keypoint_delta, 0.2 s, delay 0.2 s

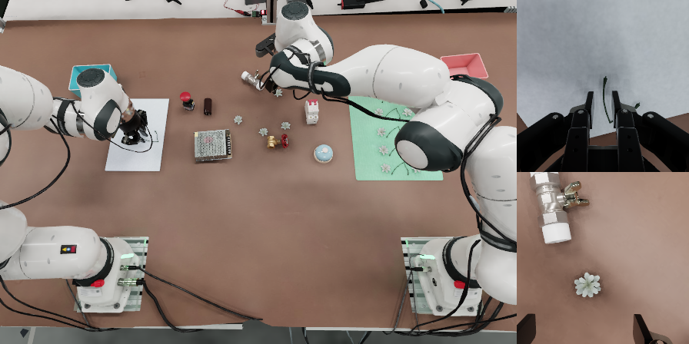R 62 958 661, -4 100 6, 78 -1 63, 88. L -444 996 480, 0 100 0, 34 0 94, 23. Camera 1032, -3 94 33, 100 3 0

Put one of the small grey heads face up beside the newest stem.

R487560514495499497501500503 L500500500499500496502500504
